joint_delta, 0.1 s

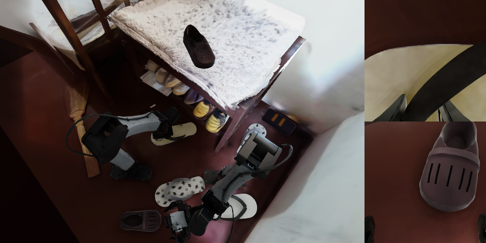R joints 142 77 16 24 25 19, -203 19 66, -31 78 -54, 93 36 -2, 94. L joints -39 86 41 -38 -10 -55, 208 96 24, 19 5 -98, 28 -96 0, 30. Camera -154 -14 871, 47 1 -88, 6 -100 2

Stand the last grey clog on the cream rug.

R487530525519534545499 L501501499496500500470
